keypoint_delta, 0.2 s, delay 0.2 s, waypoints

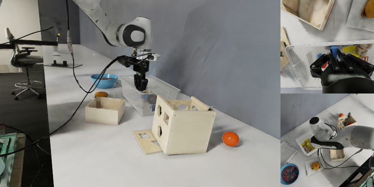R 13 293 888, 0 100 -3, -32 3 95, 27. Camera 356, 2 31 95, 100 -5 0

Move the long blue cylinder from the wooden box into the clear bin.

R498525501491503534509500483
